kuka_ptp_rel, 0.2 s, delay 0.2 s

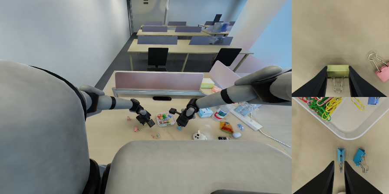R joints -68 32 -112 -78 76 29 -2, 389 -201 67, 4 6 -100, 77 -64 -1, 15. L joints -51 24 -88 -71 -23 -7 -49, 414 66 32, -12 -11 -99, -62 79 -1, 31. Torso joints 698. Base. Camera 63 60 690, 71 0 -71, 0 -100 0

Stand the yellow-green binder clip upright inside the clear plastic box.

R: PTP_REL {A1 0.17, A2 0.84, A3 4.65, A4 -0.06, A5 1.44, A6 1.07, A7 -6.23}
R: GRIP(15.6)
L: PTP_REL {A1 -1.98, A2 0.57, A3 -2.10, A4 -1.70, A5 -4.87, A6 -2.88, A7 3.10}
L: GRIP(25.8)
